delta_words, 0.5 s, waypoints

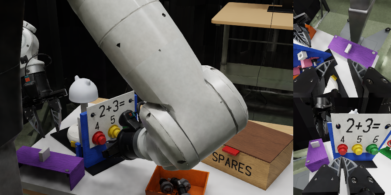R -97 520 826, -62 43 66, 73 0 68, 0. L -265 497 871, 28 88 -39, -96 23 -18, 36. Camera 611, 0 42 91, 100 0 0

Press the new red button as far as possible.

R left 18 up 2 away 23 tipaway 1 L left 3 up 4 near 14 tipaway 5 cw 11 tipleft 5 open 1
